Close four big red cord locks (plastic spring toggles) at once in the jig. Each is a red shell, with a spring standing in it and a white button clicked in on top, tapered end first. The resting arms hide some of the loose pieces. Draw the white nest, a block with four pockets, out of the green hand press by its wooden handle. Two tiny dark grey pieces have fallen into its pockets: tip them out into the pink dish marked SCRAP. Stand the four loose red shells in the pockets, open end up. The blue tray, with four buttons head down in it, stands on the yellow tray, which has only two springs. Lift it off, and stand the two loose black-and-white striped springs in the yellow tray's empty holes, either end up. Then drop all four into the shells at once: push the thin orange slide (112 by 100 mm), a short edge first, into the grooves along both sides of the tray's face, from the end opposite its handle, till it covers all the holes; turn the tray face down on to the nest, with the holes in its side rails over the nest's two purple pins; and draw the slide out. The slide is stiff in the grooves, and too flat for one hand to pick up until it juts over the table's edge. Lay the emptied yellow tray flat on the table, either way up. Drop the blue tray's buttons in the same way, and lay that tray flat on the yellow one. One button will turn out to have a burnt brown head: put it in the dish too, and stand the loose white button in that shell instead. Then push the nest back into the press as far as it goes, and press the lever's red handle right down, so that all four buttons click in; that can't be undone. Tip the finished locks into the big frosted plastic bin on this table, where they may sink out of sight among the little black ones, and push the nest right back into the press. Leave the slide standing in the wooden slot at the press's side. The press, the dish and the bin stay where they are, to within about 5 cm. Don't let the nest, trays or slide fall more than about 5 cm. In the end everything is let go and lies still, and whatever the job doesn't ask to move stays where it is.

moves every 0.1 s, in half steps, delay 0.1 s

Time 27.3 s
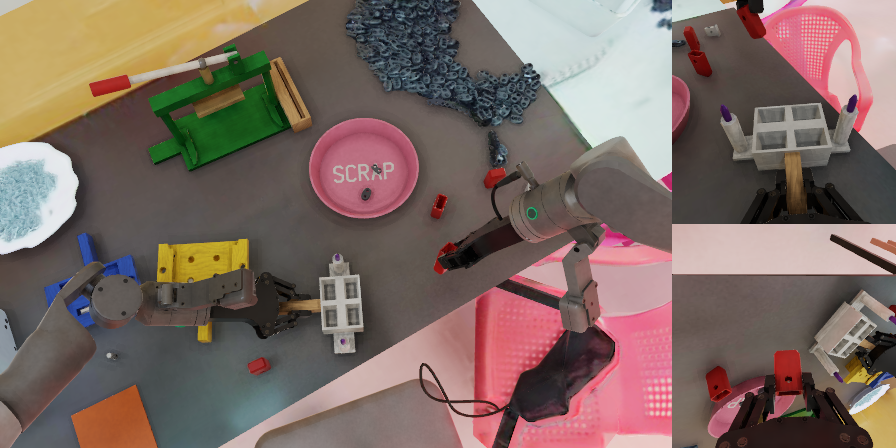C571 R528690302450587498437462433025e619629252 L480707289589544505506500400015e389634225

R498500495525454502490e507450509 L504508495
R498498499542426502490e511432512 L503504497
R506498496549414500490e509440505 L501504496500500500522
R505498491547414499490e506460500 L499504496500500500522
R505500491534436499490 L500504494498500499519
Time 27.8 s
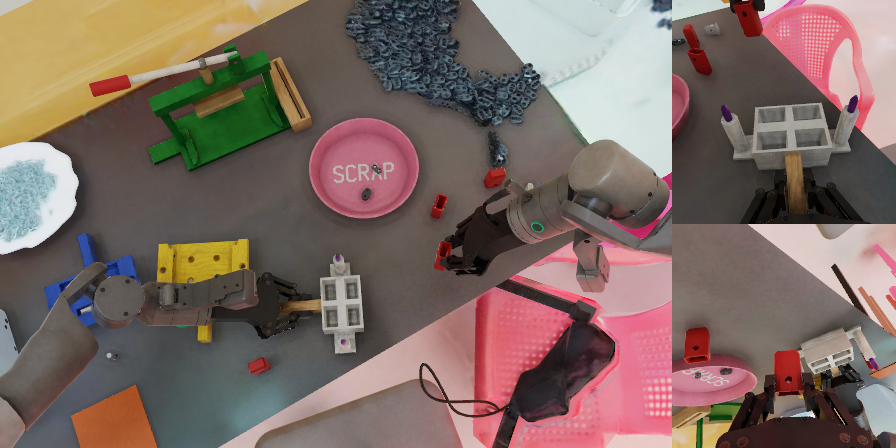C571 R528690302450587498488490401025e620620253 L480708289589544506506500400032e389635225

R501498496523458502490 L502504494498500499505
R500498500510480501490 L502504494
L502504494
L502504494
L502504494
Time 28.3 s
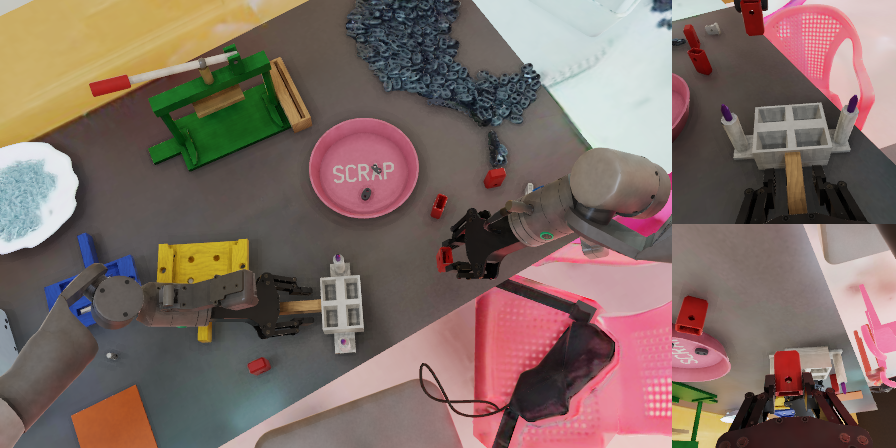C571 R528690301450586497506500400025e621618253 L481708289589544506506500400036e389635225

L501502496
hold
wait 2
R478502490 L488482498
R456502480 L477464498
R434496471 L461460497502504507487
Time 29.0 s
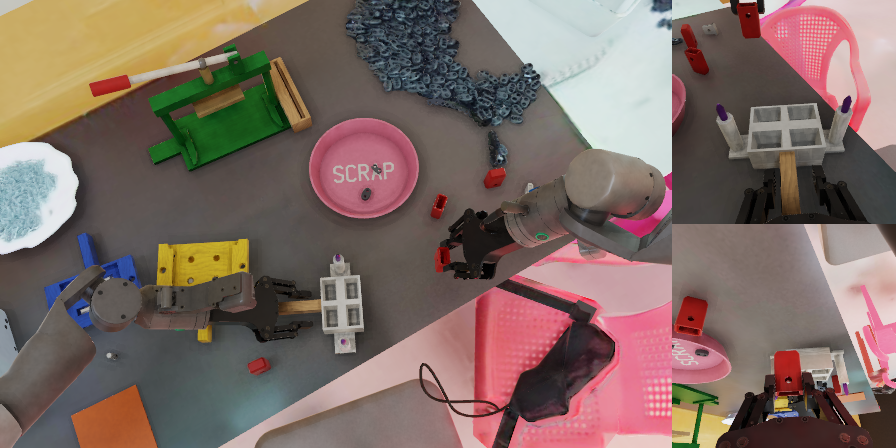C571 R524691300451587497505499400025e619622255 L479706287590544505506498400036e388633223

R430492471 L451464494504506514487
R428492471e470536536 L448468492504508518491
R428492471e467530539 L444474489505508521500
R428490471 L438478489505506523500
R426490468 L434480488503506522500
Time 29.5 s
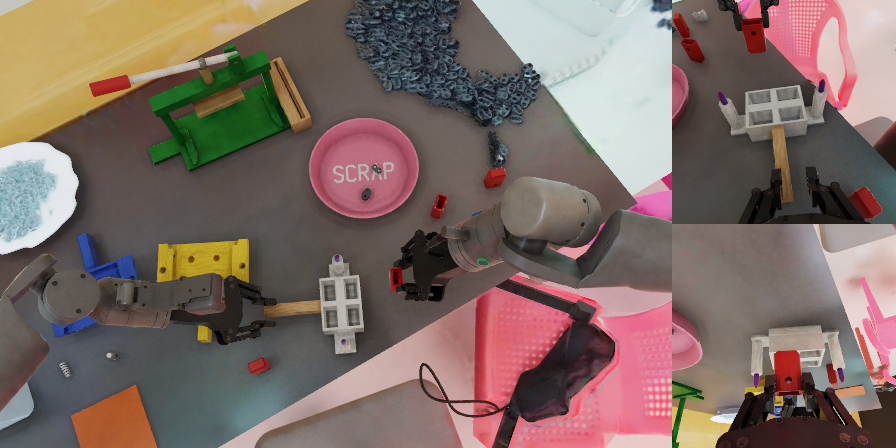C571 R509690294451587497505499400025e613631262 L467700285583556501501501400024e383625218

R426498468 L432482487502506524500
R426504468e451528542 L430486488504506525500e485478469
R428506469e449522544 L431486491504506525500e487482470
R450510479 L432488493503504522500
R464518483 L429490492502502524500
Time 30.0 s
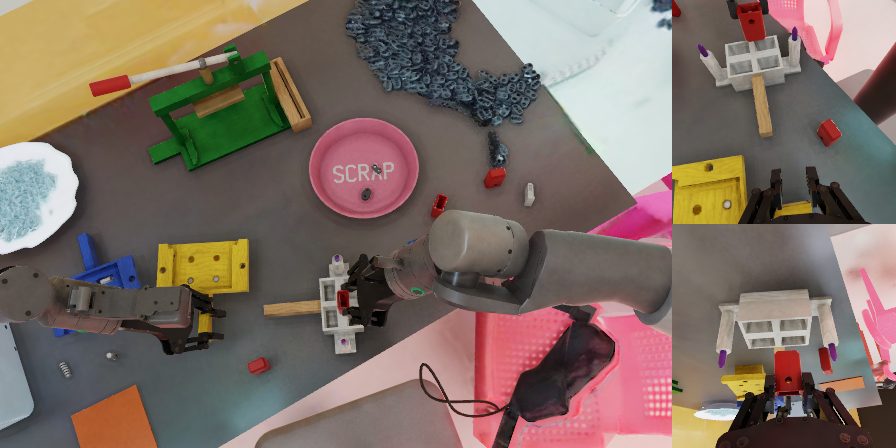C571 R491691286450587497506500400025e601641271 L448698280567574497494501400024e379618211

R474524489 L429494490502502524500
R486516491e491490514 L429496490503502522500
R496506494e501474515 L427498490502500524500
R502498505 L427500490500498523500
L431502491501498522500
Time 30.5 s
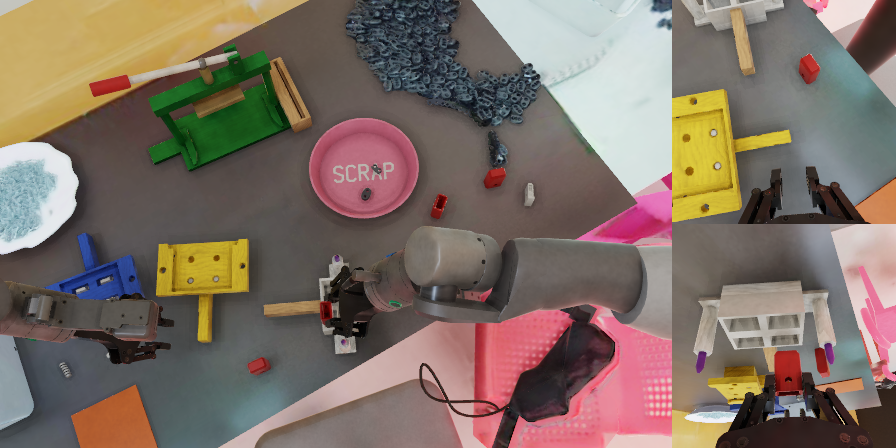C571 R488694285450587497506500400025e598641274 L429698277550587498494501400024e378614205

L427506490501498522500
Re504474512 L432504489501498522500
Re504468514 L460500494502498513500
R502500507 L469502498501498509500e499480496
L465506496501498511500e501480498
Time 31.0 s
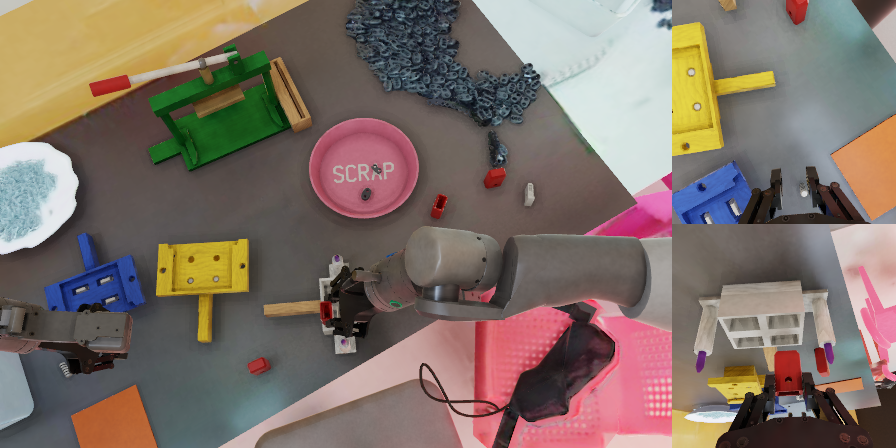C571 R488694285450587497506500400025e599637276 L416700274537593499496500400024e377611201

L461504495500498513500
Re503476510 L469502498501498511500
Re502472511 L477502498502500507500
R504500506 L482500498501500504500
L484500499501498504500
